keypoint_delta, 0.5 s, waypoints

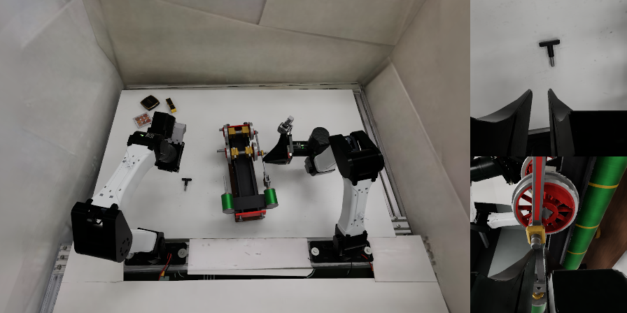R 109 823 480, -100 -1 -2, -1 99 11, 11. L -213 812 434, 8 93 37, 98 -1 -20, 19. Camera 953, 0 86 51, 100 0 0

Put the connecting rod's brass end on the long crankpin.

R500498501501488497500514501 L516572461499470558489468552
